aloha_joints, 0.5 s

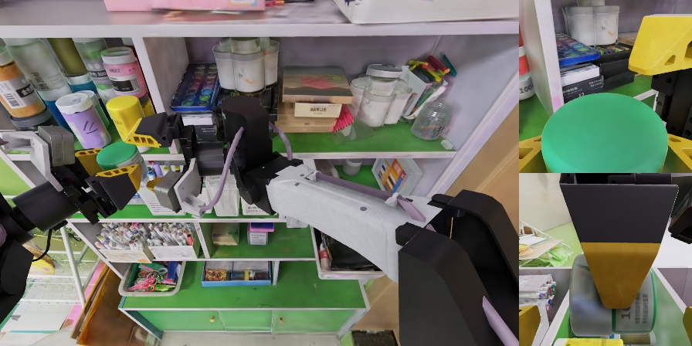R joints 36 119 95 22 -60 -91, 366 200 359, -10 100 -1, 1 1 100, 94. L joints 22 70 43 26 59 -1, 362 235 363, 80 -60 -1, -60 -80 4, 58. Camera 72 8 617, 73 0 -69, 0 -100 -1
[0.390, 1.215, 0.743, 0.459, 1.037, -0.025, 0.62, 0.628, 2.076, 1.653, 0.390, -1.041, -1.587, 1.00]

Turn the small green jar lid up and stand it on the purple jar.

[0.390, 1.215, 0.743, 0.459, 1.037, -0.025, 0.49, 0.669, 2.122, 1.726, 0.360, -0.985, -1.587, 1.00]
